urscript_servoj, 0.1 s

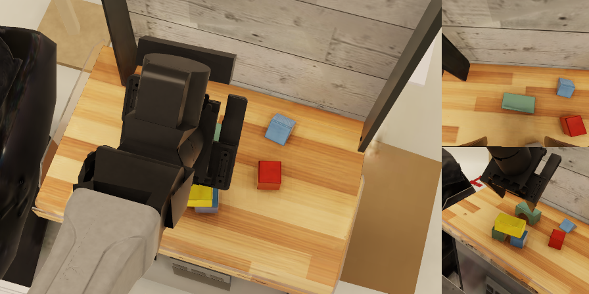R joints 1 65 36 -22 -2 -2, 270 12 84, 62 6 -78, 7 -100 -2, 74. Camera 40 -103 753, 35 11 -93, 30 -96 0
servoj([0.0249, 1.1343, 0.6299, -0.3888, -0.0412, -0.0300])
rq_move(0)

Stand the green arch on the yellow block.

servoj([0.0677, 1.2504, 0.6675, -0.2926, 0.0717, 0.0924])
rq_move(2)
